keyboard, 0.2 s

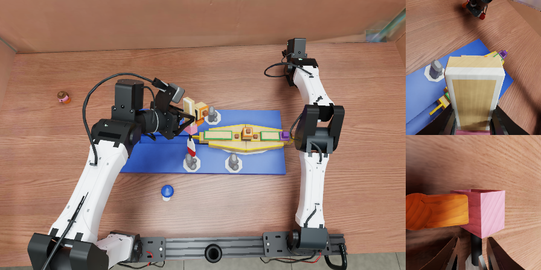R 395 888 585, 54 75 37, 77 -62 13, 27. L -44 656 302, 75 56 36, 63 -43 -64, 31. Camera 909, 0 93 36, 100 0 0

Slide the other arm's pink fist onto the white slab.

R> r1 x1 L> x14
